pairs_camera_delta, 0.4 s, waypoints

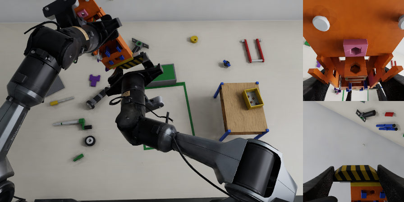R -51 -103 714, -5 -72 69, -89 35 29, 79. L -133 -169 642, 16 -35 92, 90 -34 -28, 80. Camera 850, 0 -41 -91

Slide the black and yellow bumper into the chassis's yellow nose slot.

R: position x=-22 y=+14 z=+0 rotation rx=-0.5 ry=-1.4 rz=-4.1 grip=-41 | L: position x=+1 y=+2 z=+1 rotation rx=-0.8 ry=+0.4 rz=-1.7 grip=-41
